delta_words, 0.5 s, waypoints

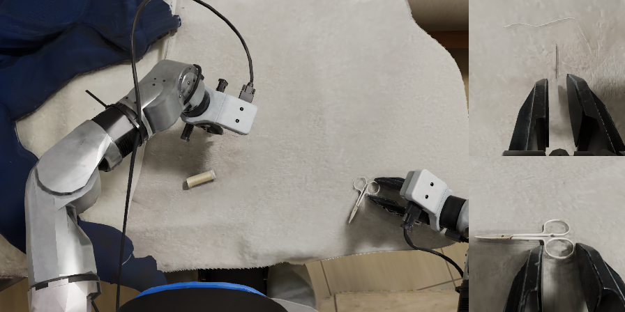R 237 656 114, -70 59 40, 47 -4 88, 24. L -25 668 230, 32 94 -4, -34 7 -94, 12. Camera 710, 0 97 25, 100 0 0

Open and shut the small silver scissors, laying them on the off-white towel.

R left 4 up 2 away 4 tipnear 3 ccw 5 tipright 4 close 5 L right 0 tipaway 0 close 1
